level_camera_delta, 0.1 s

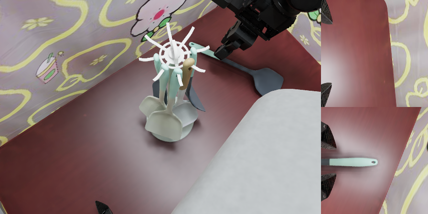R 174 800 428, -27 95 16, 51 0 86, 40. L -204 793 -18, -38 60 70, 89 2 46, 92. Camera 874, 0 96 29, 100 0 0

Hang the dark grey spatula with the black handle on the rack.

R502501501500500500501
